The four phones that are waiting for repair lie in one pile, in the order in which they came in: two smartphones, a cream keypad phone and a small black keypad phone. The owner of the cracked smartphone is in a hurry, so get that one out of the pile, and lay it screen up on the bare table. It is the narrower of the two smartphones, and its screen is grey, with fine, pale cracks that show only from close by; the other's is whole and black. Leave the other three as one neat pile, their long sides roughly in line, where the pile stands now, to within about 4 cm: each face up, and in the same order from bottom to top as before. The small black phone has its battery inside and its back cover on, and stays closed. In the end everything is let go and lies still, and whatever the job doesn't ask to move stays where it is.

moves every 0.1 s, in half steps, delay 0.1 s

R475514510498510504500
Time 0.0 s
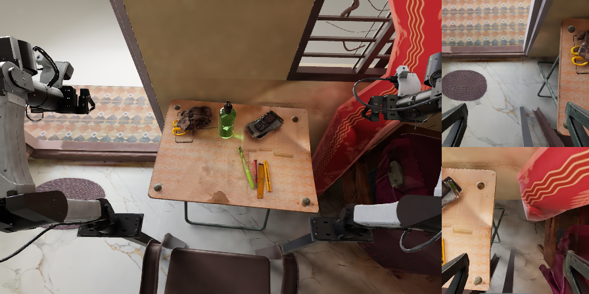C561 R617640355498589545600502501098 L394638355499587549600501501098

R449526518497520506500
R411548534493538511500
R391558545491554515500
R384566556491568517500
R387570560491578517500
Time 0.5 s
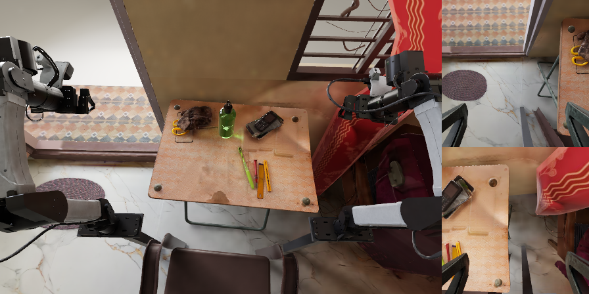C561 R598650360498593537599507488098 L394638355499587549600501501098

R387570562493584517500
R387566560495584516500
R385560562498584518500
R381552564500584518500
R377552563500582518500
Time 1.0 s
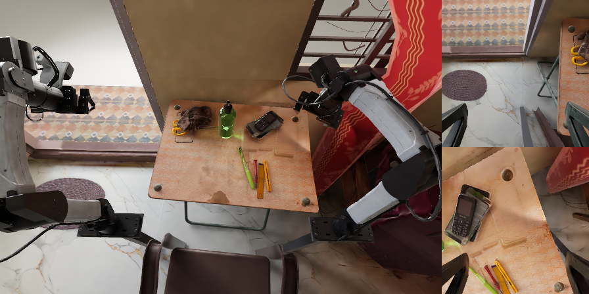C561 R572667371504596526585511448098 L394638355499587549600501501098

R374556559498580518500
R384562550494578519500
R393564543491578517500
R428562528493558511500
R457560516492538505500
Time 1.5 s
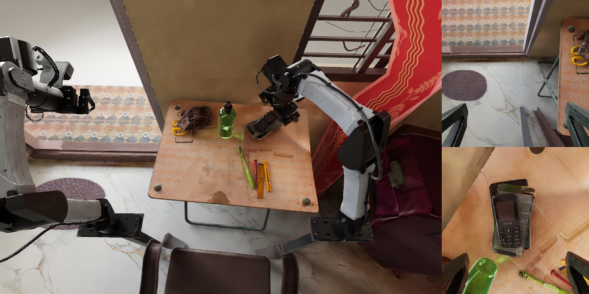C561 R547680384503597523554518418098 L394638355499587549600501501098

R488546499494520501500
R496530502498512500500
R498518500498506500500
R502512498
R504510496
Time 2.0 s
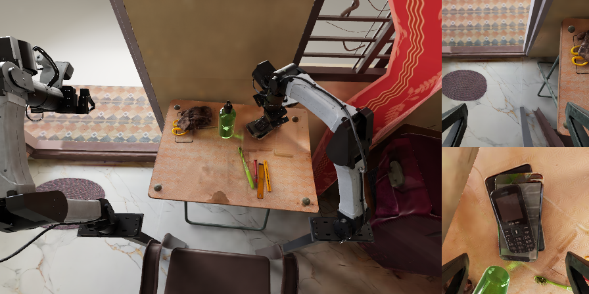C561 R545686384503598521547517413098 L394638355499587549600501501098

R503510494
R503510494496502496500
R505510492496502496500
R505510494496502496500
R505510494496502496500
R507510491496502494500
R505510492496502494500
R507510491496502494500
R505510494496502494500
R505510494496502496500
R505510494496502496500
R505510494496502496500
R505510492496502494500
R507510491496502494500
R505510494496502496500
R505510494
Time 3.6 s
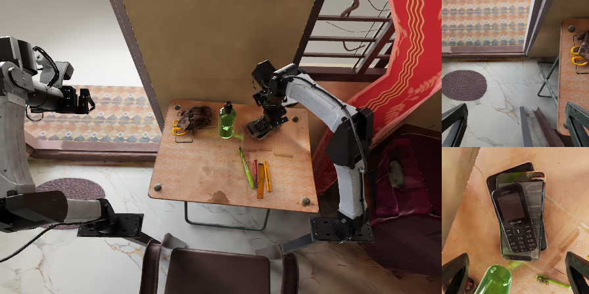C561 R545686385503598521546518413098 L394638355499587549600501501098

R505510494
R505510494
R505510494
R505508494
R505508494
R505508494
R504530502487500491500
R505552508479500486500
R505568512475500484500
R510566503472500482500
R518550494475500484500
R517524493481500490500
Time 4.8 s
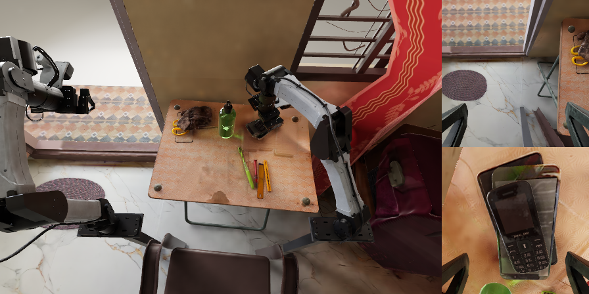C561 R543698389509599511546505411098 L394638355499587549600501501098

R519516486485498491500
R519516484489498493500
R515518489492498495500
R515524491494498495500
R510514497
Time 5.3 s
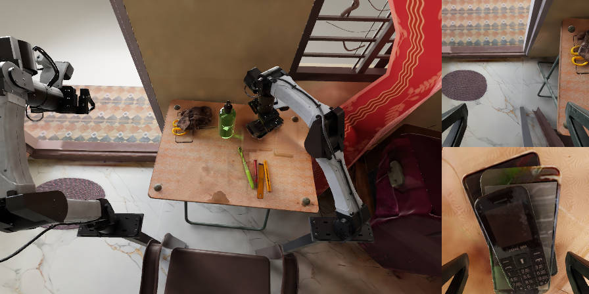C561 R544701388512599506545500411098 L394638355499587549600501501098

R510514499
R508510501
R510510499
R508504499
R508500503
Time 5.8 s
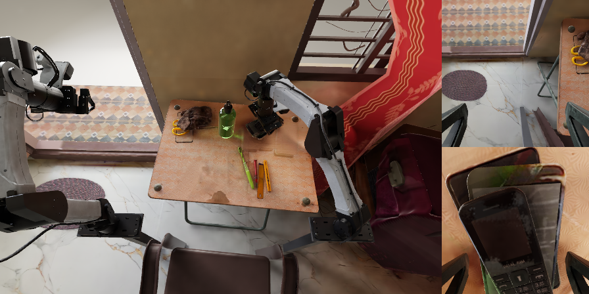C561 R545705387513599505545498411098 L394638355499587549600501501098

R508496501
R508494499
R508490499
R506490498
R508490497
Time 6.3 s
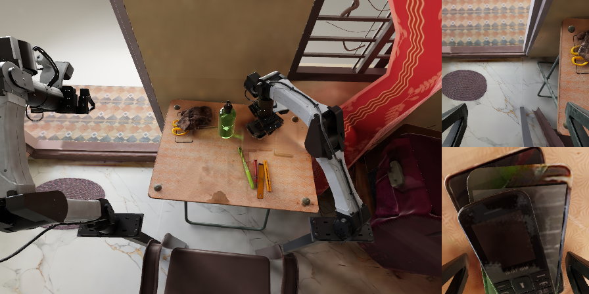C561 R545706388512599505545499411098 L394638355499587549600501501098

R508490497
R508488497
R508488497
R508488497
R508488497
R508488497
R508488497
R508488497
R508488497
R508488497
R508488497
R508488497
R508488497
R506488498
R506488498
R504488496
R502488498
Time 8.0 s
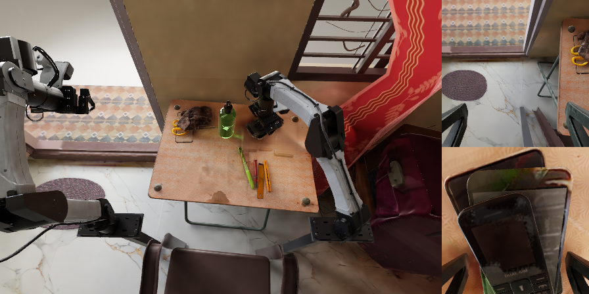C561 R545706388513599505546498411098 L394638355499587549600501501098

R502488498
R502490498
R502488498
R502488498
R502486498
R502486498
R502486498
R502486498
R502486500
R500486500
R500486500
R500486502
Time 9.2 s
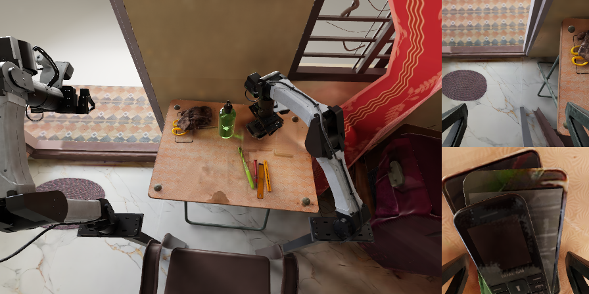C561 R546706387513599504546497411098 L394638355499587549600501501098

R498486502
R498486502
R498486502
R498486502
R498486502
R498486502
R498486502
R498486504
R498486502
R498488504
R498490502
R498492502
R498492502
R498492504
R498492502
R498494502
R498494502
R498494502
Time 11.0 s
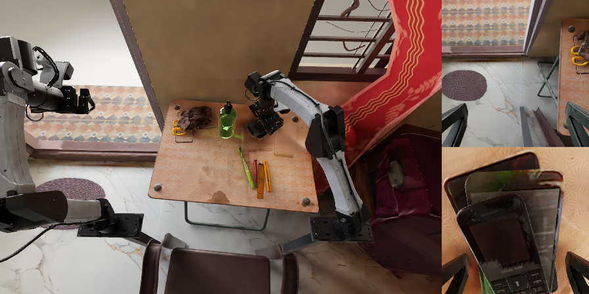C561 R546705387513599504546497411098 L394638355499587549600501501098

R498494502
R498492502
R498492502
R498492502
R498494502500500500461
R498494502500500500461
R498496502500500500480
R500502502500500500491
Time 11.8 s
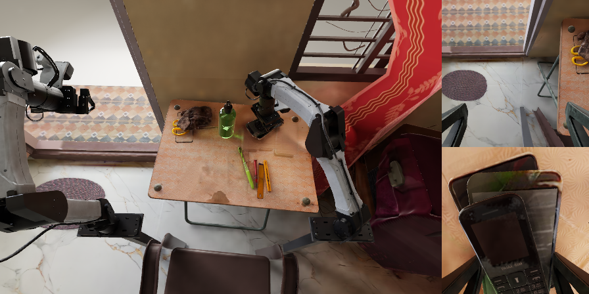C561 R546704387513599504546498411070 L394638355499587549600501501098

R498502502500500500491
R498502502500500500491
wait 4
R500504502
R500506500
R500508500
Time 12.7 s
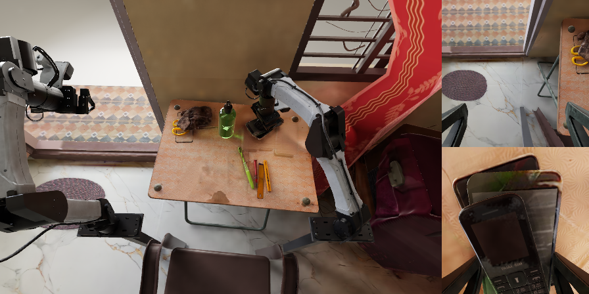C561 R546703388512599505546499411070 L394638355499587549600501501098

R500508500
R500506500
R502508500
R502508498
R502510498
R502510498
R502510498
R502510498
R502510498
R502510498
R502508498
R502508500
R500506500
R500506500
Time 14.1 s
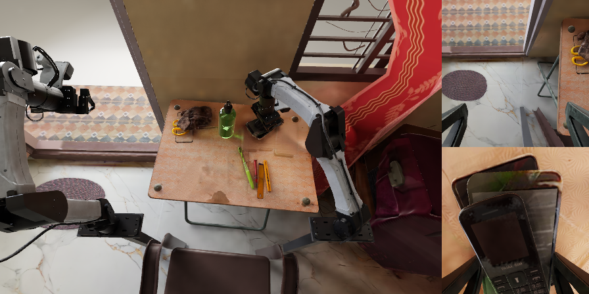C561 R546703387513599505546498411070 L394638355499587549600501501098

R500506500
R500506500
R500506500
R500506500
R502492498
R503478494
R514458479500496500490
R525440468500492500490
R538438457502476502490
R541436458506464505490
R543448462509454507490
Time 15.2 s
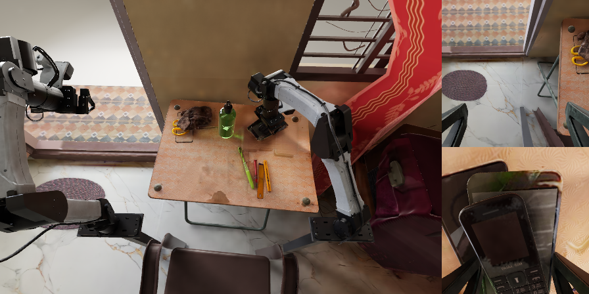C561 R552700379516599500553492416070 L394638355499587549600501501098

R540464471511448509490
R538478473511444509490
R538482473511442509490
R534482477513442511490
R530482479513442511490
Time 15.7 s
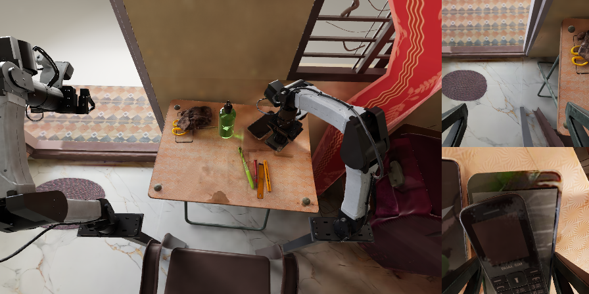C561 R564698368513599503577491436070 L394638355499587549600501501098

R523504484513452511490
R515522491513464511490
R508532495511474511490
R499518508511482511490
R489510517513490511490
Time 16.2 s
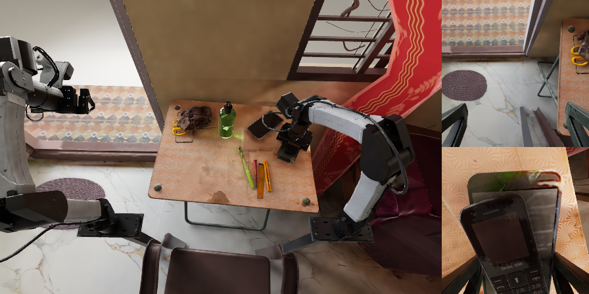C561 R571705360511599504589492454070 L394638355499587549600501501098

R486504521515494511490
R487508517513496511490
R491508513511498509490
R491504513511498509490
R489496515511500509490
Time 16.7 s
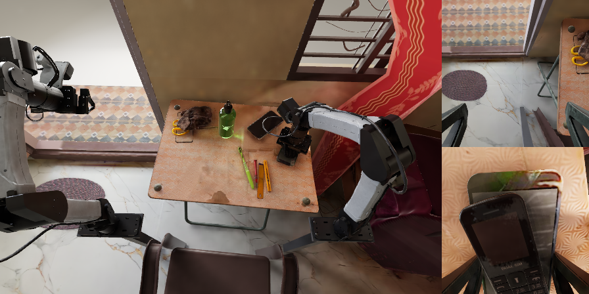C561 R571710361510599506590494456070 L394638355499587549600501501098

R489496515509500507490
R491498513509500507490
R493502511509500507490
R495502508506500505490
R494504504504500506490
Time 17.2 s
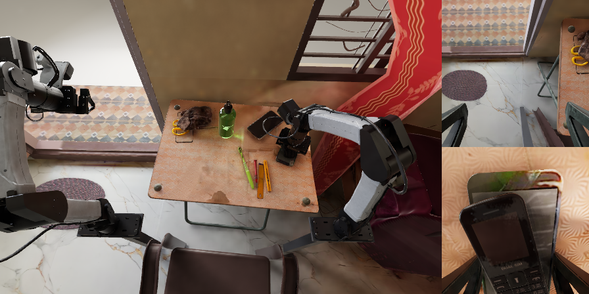C561 R571711362508599510590497456070 L394638355499587549600501501098

R496502502
R496502502
R496502500
R496502500
R496502500
R496502500
R496502500
R496500498
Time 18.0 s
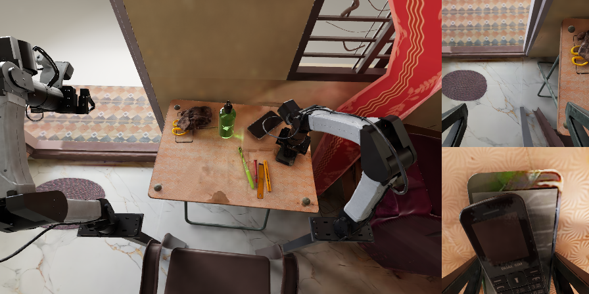C561 R571711362508599511590498456070 L394638355499587549600501501098

R496500498
R496502498
R496502498
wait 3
R498502498498500502520
R498502498498500500520
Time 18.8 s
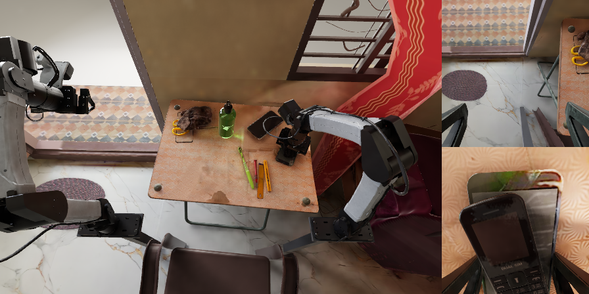C561 R570711362506599511590499456074 L394638355499587549600501501098

R498500498500500500514
hold
hold
R498496504
R499490506502494500500
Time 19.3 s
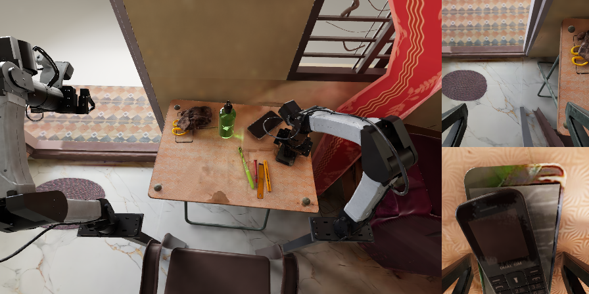C561 R570711361506599510590499456088 L394638355499587549600501501098

R499484508502490500500
R497480512502476500500
R497478516502464500500
R496478518502458500500
R494478521504454502500
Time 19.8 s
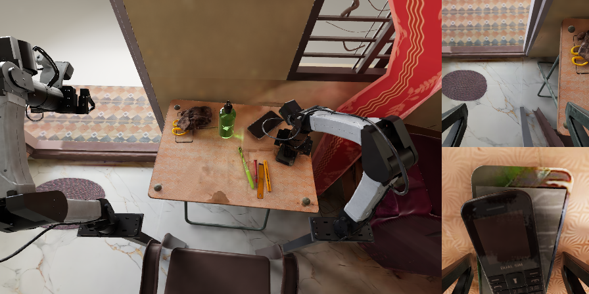C561 R571711362505599510595498469088 L394638355499587549600501501098

R494480519504466502500
R493482515504478502500
R493480515506488501500
R493482515506494501500
R493482515506496501500
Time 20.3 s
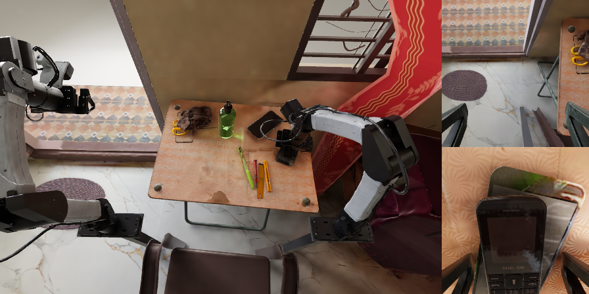C561 R571711362504600509598498482088 L394638355499587549600501501098

R493482515506498501500
R493482515506498501500
R493480515506500501500
R493480515506500501500
R493482515506500501500
R493482515506500501500
R493480515506500501500
R493482515506500501500
R493482515506500501500
R493482515506500501500
R493480515506500501500
R493482515506500501500
R495484512
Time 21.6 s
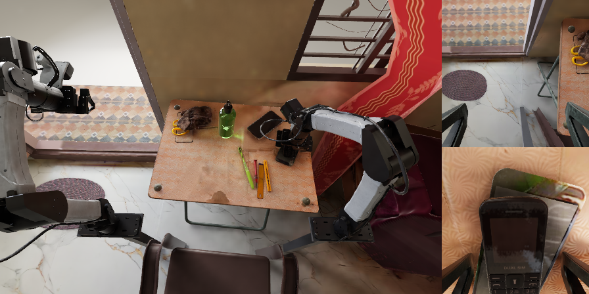C561 R571710363503599510598499483088 L394638355499587549600501501098

R495486508
R495486508
R497486508
R497486510
R497486510
R495486508
R497486508
R497486508
R497482508
R499478506
R499478506
R499480506
R499484506502500500460
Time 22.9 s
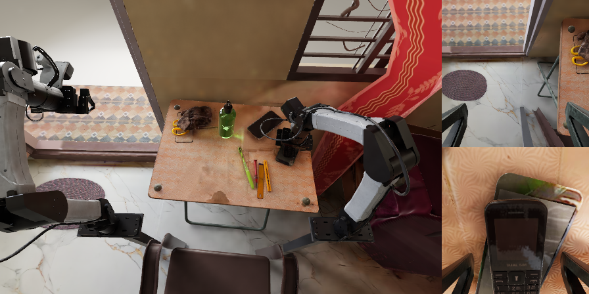C561 R570709363503599511598499483088 L394638355499587549600501501098

R499486506502500500460
R499486506502500500464
R498488504502500500484
R499488506502500500489
R499488506502500500489
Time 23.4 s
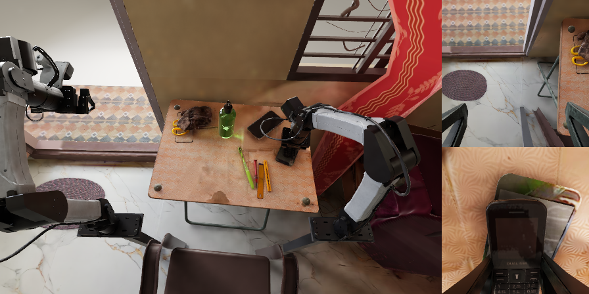C561 R570709363503599511598499483045 L394638355499587549600501501098

R499488506502500500489
R499488506
R499488506
R499490506
R498492504
R500494502
hold
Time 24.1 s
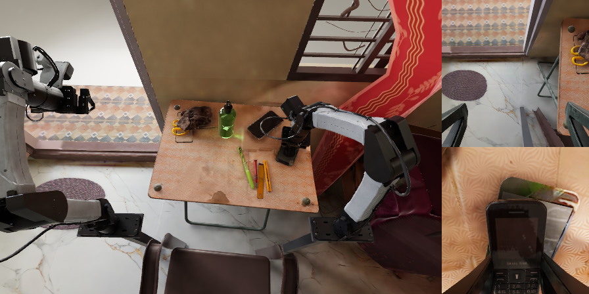C561 R570708364503599511598499483045 L394638355499587549600501501098

hold
R500496502
R500496502
hold
hold
hold
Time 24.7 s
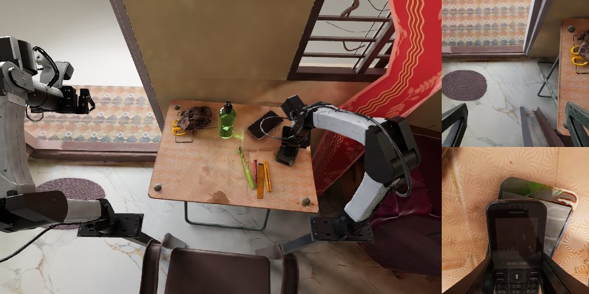C561 R570707364503599511598499483045 L394638355499587549600501501098

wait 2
R498478504500504500490
R496456504500508500490
R487434515502518500490
R481426518500530500490
R474446522496540498490
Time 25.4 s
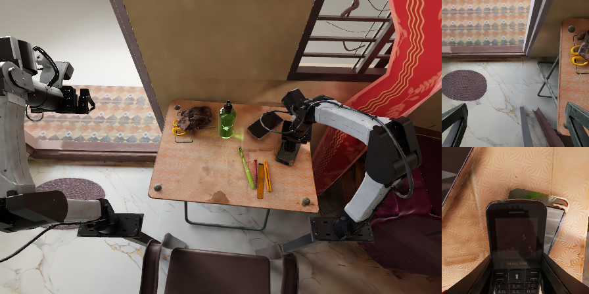C561 R568697368502599515597502477045 L394638355499587549600501501098

R468476521492548497490
R461514519486552495490
R461536519483554493490
R458534526485556493490
R457526532490558495490
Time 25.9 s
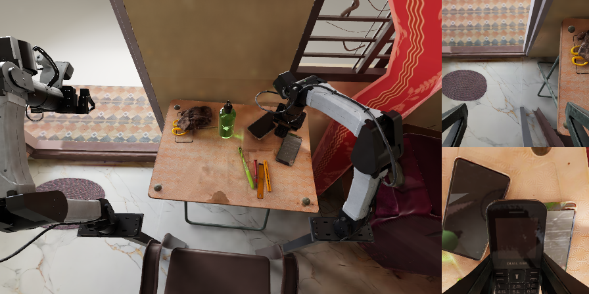C561 R559691378504599514587503451045 L394638355499587549600501501098

R457522534490558495490
R458528530489558493490
R468546521487550491490
R477562510485538491490
R488568499485530489490
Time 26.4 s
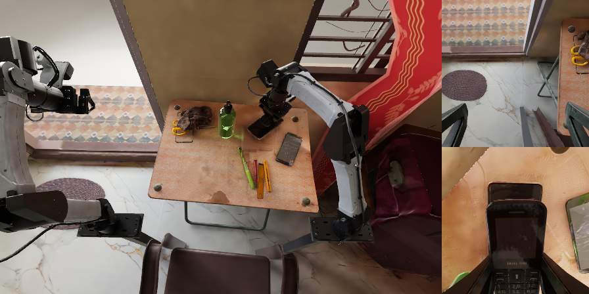C561 R548692388506599513569506428045 L394638355499587549600501501098

R496558494487520489490
R497552492489514491490
R499550492491508493490
R498552494491506493490
R498556494491504493490
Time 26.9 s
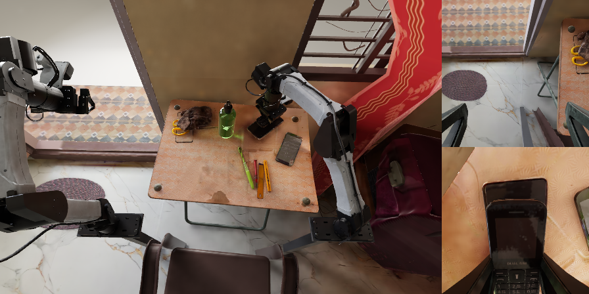C561 R548696389508599510563503423045 L394638355499587549600501501098

R498556494491502493490
R496554496494502495490
R496554498496502494490
R496554496494502495490
R498556494491502493490
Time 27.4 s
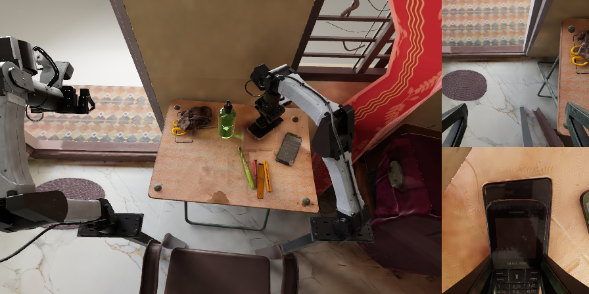C561 R547698390508599510563503423045 L394638355499587549600501501098

R499556492491502493490
R499550492493502493490
R499544492494502495490
R499542492493502493490
R501542490493502493490
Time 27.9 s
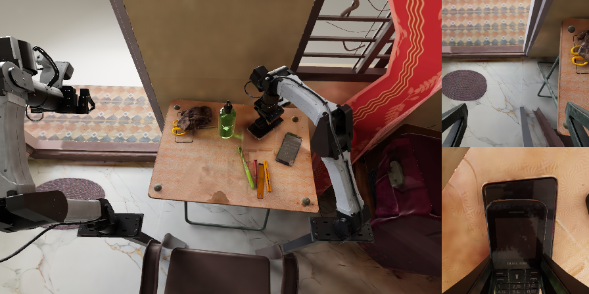C561 R547700390508599510563503423045 L394638355499587549600501501098

R501542490493502493490
R501542490491502493490
R501542488491502493490
R501542488491502493490
R501540490491502493490
R501540488491502493490
R501540488491502493490
R501540488493502493490
R501540488493502493490
R501540488493502493490
R501540488492502495490
R501538490492502495490
R501536490494502495490
R501532492494502495490
R501530492494500495490
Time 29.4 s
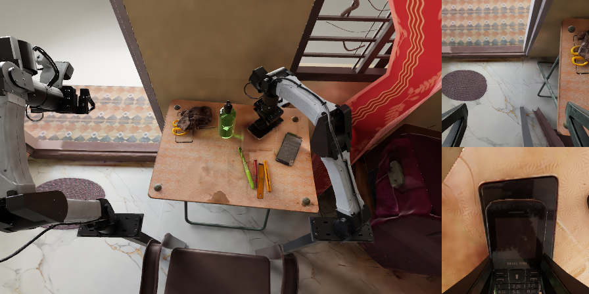C561 R547701390509599509563502422045 L394638355499587549600501501098

R501528492494500495490
R501528492494500495490
R501528492494500495490
R499528492494500495490
R499528492494500495490
R499522492496500496490
R502512496
R502508496
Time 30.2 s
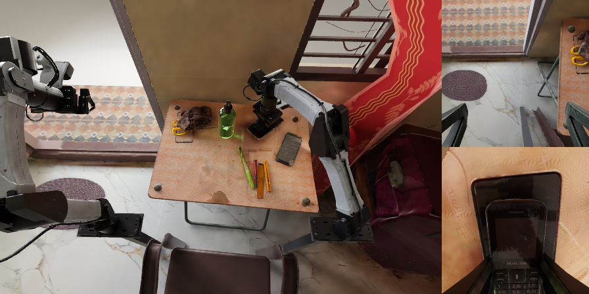C561 R547704390510599508563499422045 L394638355499587549600501501098

R502508496
R502510496
R502514496
R502512496
R502510496
R502502498500502498530
R502496498500502498530
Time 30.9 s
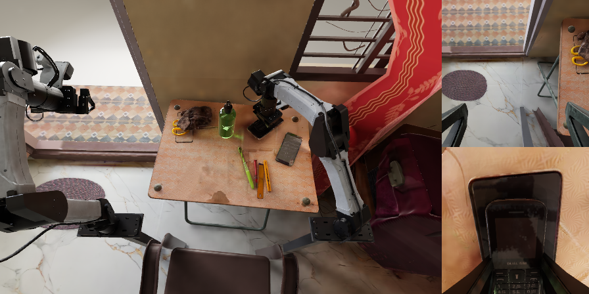C561 R547705389510599507563499422053 L394638355499587549600501501098

R502496498498502498521
R500498496
R503474490500502500514
R508454481500502500514
R517426466506500505515
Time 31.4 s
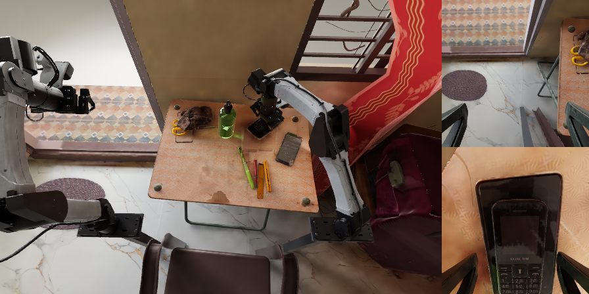C561 R547703390510599508563500422087 L394638355499587549600501501098

R524396456513500511508
R526382450522500518508
R519382460528500524500
R508428477522500518500
R498468494513500513500
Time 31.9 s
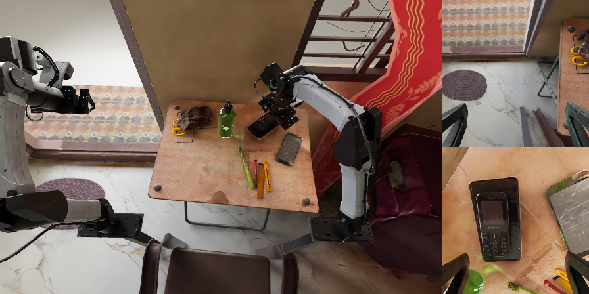C561 R553683380504598518562512423098 L394638355499587549600501501098

R490500505505500508500
R492512503
R492508501
R494508499
R494508499
